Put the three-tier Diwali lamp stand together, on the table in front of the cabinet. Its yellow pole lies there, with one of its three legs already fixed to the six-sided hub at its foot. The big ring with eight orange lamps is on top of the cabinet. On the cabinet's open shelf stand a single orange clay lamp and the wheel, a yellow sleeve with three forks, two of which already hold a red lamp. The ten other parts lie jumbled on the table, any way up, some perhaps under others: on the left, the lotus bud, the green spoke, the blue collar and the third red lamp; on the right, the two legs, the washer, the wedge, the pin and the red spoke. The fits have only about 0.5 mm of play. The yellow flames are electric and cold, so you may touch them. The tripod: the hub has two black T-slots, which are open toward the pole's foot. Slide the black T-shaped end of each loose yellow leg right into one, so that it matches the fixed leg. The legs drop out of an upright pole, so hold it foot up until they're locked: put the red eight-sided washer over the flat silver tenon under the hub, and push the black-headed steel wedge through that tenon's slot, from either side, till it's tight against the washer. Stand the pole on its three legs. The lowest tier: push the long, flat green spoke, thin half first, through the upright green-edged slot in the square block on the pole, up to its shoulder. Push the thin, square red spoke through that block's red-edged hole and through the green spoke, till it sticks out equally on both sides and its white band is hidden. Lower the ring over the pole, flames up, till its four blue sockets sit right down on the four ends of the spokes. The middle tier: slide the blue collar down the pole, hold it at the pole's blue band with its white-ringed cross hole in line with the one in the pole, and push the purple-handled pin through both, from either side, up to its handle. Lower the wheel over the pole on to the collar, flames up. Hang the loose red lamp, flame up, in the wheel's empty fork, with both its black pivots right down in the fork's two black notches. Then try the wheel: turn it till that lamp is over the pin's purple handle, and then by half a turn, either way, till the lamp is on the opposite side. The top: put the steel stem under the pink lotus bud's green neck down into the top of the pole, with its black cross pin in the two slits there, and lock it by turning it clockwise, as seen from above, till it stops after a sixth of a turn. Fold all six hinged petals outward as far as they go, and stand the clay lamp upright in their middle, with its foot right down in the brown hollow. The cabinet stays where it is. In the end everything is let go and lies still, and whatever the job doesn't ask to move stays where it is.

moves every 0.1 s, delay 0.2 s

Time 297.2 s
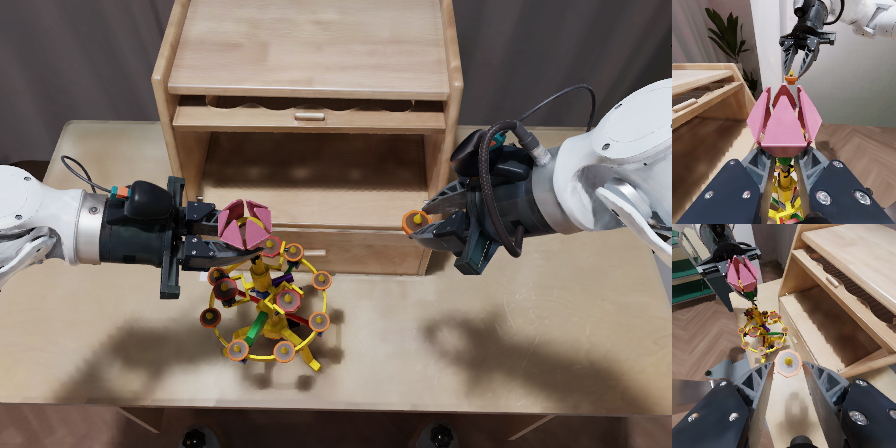C559 R522629326441576526541501591034e607586246 L478638325594534510510500401019e374602254

L501506500
L500506500
L500507500
L500507500
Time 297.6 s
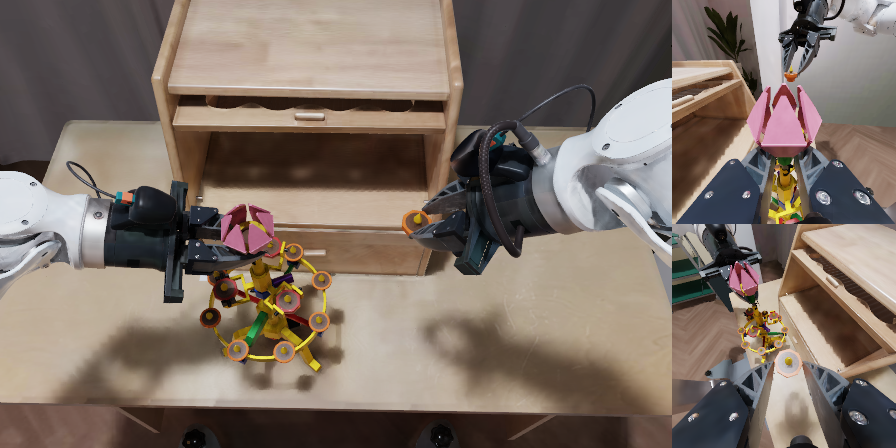C559 R522629326441576526541501591034e607586246 L479640325594534509510500400019e374602255

L500507500
L500507500
L500505500
L500502500
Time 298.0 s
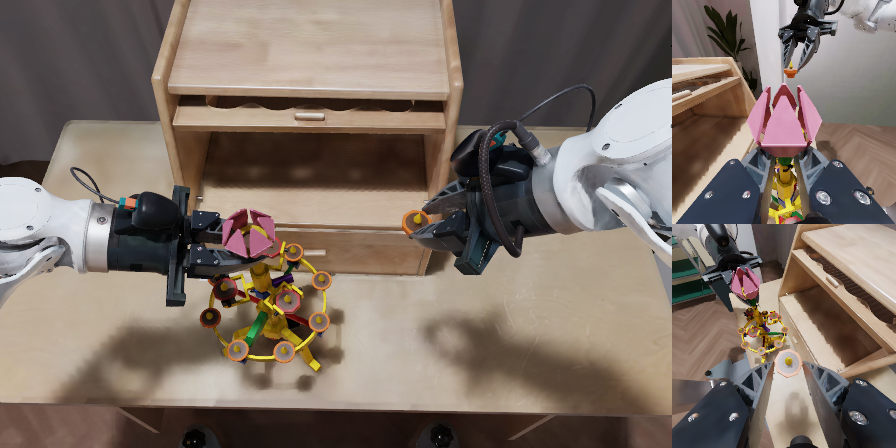C559 R522629326441576526541501591034e607586246 L479642325594534509510500400019e375603255

hold
hold
L500501500500500500514
L500501500500500500512
L500501500499500500509
